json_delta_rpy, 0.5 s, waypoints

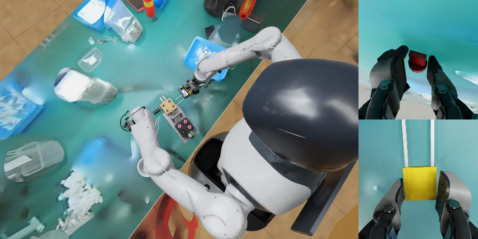R 424 -160 13, 11 41 -90, 97 -25 1, 40. L 560 237 15, 32 31 -89, -94 20 -27, 21. Camera 215 203 1179, 12 -16 -98, -77 -63 1

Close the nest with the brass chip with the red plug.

{"right": {"position": {"x": -2.0, "y": -0.1, "z": -2.0}, "rotation": {"roll": -0.2, "pitch": 0.3, "yaw": 0.0}, "grip": 0.22}, "left": {"position": {"x": -13.2, "y": -2.7, "z": 24.1}, "rotation": {"roll": -5.1, "pitch": 2.6, "yaw": 7.4}, "grip": 0.08}}
